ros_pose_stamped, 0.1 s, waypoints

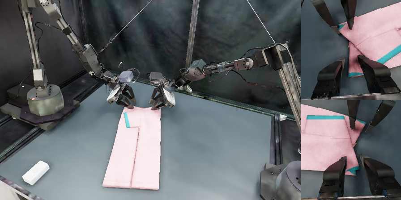R 222 85 25, -27 62 -74, 82 55 16, 31. L 195 168 23, 21 -70 -68, -98 -17 -13, 30. Camera -472 -222 588, 74 34 -57, 43 -90 2
right_pose: {position: {x: 0.2217, y: 0.0853, z: 0.0253}, orientation: {x: -0.415, y: -0.835, z: -0.233, w: 0.277}}
right_gripper: {position: 0.0307}
left_pose: {position: {x: 0.1953, y: 0.1685, z: 0.0229}, orientation: {x: 0.686, y: -0.609, z: 0.340, w: 0.208}}
left_gripper: {position: 0.0302}

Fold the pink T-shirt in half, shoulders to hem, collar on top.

right_pose: {position: {x: 0.2144, y: 0.0851, z: 0.0176}, orientation: {x: -0.408, y: -0.841, z: -0.224, w: 0.276}}
right_gripper: {position: 0.0000}
left_pose: {position: {x: 0.1908, y: 0.1749, z: 0.0226}, orientation: {x: 0.682, y: -0.616, z: 0.335, w: 0.206}}
left_gripper: {position: 0.0000}
